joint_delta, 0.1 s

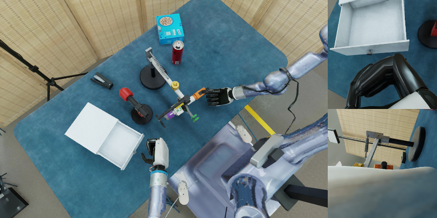R joints 44 -78 20 -114 7 36 -300, 378 -94 109, 88 45 17, 22 -6 -97, 30, tips -23 94 112, -43 117 139, -31 76 72, -48 78 65, -63 79 55. L joints 7 -69 -54 -114 23 -14 173, 338 278 145, 46 40 -79, 33 -91 -26, 32, tips 10 93 116, 31 118 139, 29 79 84, 44 75 72, 59 76 62. Camera 242 261 920, 22 -19 -96, -65 -76 0

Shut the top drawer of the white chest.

R500500500500500500500470i500500500l500500500 L533465458587505394540497m500500500
